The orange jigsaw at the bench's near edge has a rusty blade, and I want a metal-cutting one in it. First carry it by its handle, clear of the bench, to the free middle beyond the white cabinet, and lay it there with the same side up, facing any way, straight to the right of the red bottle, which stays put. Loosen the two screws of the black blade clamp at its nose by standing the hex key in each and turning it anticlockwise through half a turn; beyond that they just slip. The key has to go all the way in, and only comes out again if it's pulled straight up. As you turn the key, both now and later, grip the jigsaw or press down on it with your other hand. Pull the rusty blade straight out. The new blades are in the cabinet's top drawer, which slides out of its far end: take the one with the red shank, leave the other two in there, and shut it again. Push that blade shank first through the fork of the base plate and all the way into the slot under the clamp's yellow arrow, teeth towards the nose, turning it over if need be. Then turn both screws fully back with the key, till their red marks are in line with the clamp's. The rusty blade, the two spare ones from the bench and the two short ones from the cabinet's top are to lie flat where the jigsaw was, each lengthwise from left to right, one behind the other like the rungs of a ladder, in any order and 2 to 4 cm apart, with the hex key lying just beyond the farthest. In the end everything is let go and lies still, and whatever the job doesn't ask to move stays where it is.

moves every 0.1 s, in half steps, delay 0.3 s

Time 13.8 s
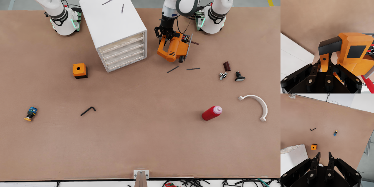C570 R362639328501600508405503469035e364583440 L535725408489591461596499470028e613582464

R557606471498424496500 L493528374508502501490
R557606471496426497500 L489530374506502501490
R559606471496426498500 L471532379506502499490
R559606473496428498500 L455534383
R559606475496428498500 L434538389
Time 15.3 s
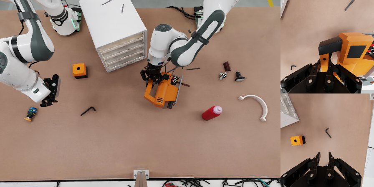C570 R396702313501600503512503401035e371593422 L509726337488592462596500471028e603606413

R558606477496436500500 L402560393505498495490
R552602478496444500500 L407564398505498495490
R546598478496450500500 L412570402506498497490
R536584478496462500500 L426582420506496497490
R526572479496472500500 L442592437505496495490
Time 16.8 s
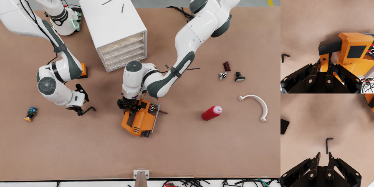C570 R411737310500600501563501423035e375607405 L480740303487592463596502471028e580652401

R502502496 L508554513503498494490
L508556515503498494490
L508550513503498494490
L505536507
L504516502
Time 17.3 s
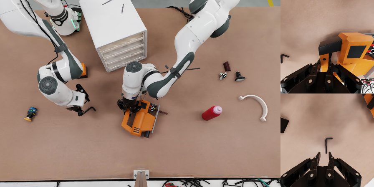C570 R411737309499600500565500424035e375608405 L481743303488592463596501471028e580654401

L504510502
L504510502
L504510503
L504510503
L504508503
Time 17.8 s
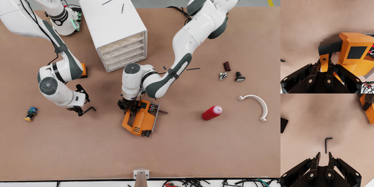C570 R411737309500600500565500424035e375608404 L481746304490593464596499472028e578657402

L504508503
L504508502
L504506502
L502504502
L502504502
L502504502
L502504502
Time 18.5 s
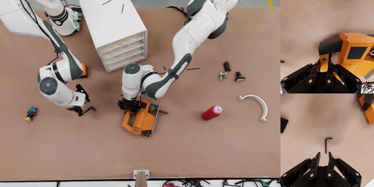C570 R411737309500600500565500424035e375608404 L481746304490593464596499471028e578657402

L502502502
L502502502
L502502502
L502502502
L502502502
L502502502
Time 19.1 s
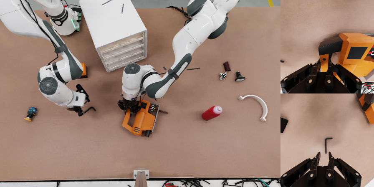C570 R411737309500600500565500424035e375608404 L481747304490593464596499472028e578657402

R500498502500500500493 L502502502500502500516
R500498502500500500493 L502502502500502500516
R500498502500500500494 L500502502500502500516
L500502502500502500512
hold
hold
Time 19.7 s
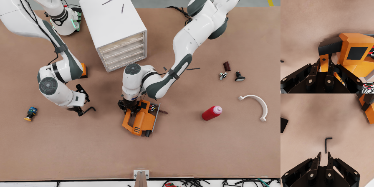C570 R411737309500600500565500424028e375608404 L481747304490593464596500472044e579657402

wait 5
L502494502
L502490502
R500508500 L505462511
R500516500 L509436521
R502530498 L509408527500498502500
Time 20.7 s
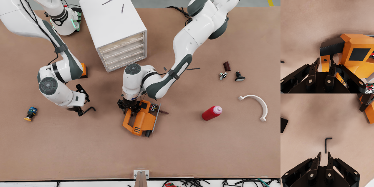C570 R412737309500600500565500424028e375608404 L481747305489593464596500472044e579655401

R504544498500498500500 L508390533500494504500
R505550495 L506396535501494506500
R505560493 L504396536505488511500
R505562491 L504398534510484519500
R505554491 L499414526511484521500
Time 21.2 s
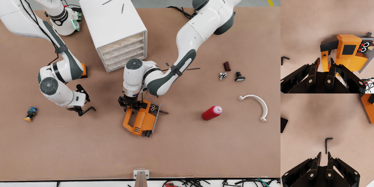C570 R411739309499600500565500424028e375609404 L483736307489593464596500472044e583645401

R505548489 L499410524515480526500
R503544488 L497406523518476532500
R502534486 L492422519515480526500
R502532486 L494416519516476528500
R502532484 L492410521518474532500
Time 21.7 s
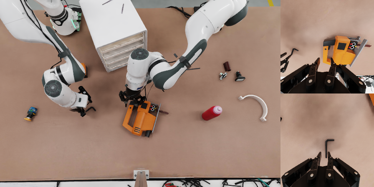C570 R412747310500600500566500425028e376612401 L486721310483593468598511482044e591631401

R502532484 L491400523522470536500
R502532484 L494396521525468537500
R500528484 L496418515518476528500
R500524482 L494424513517478526500
R500522482 L490432515519478526500
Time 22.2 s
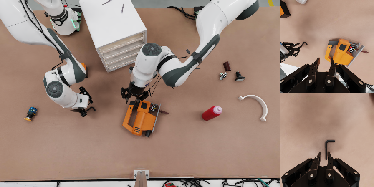C570 R412749310500600500566500425028e376613400 L487707313472592474596529499044e598623401

R500520484 L486434514517478526500
R500520484 L487436510517480526500
R500520484 L487440508515482524500
R502518486 L487444508515484522500
R503514490 L487448506512484519500
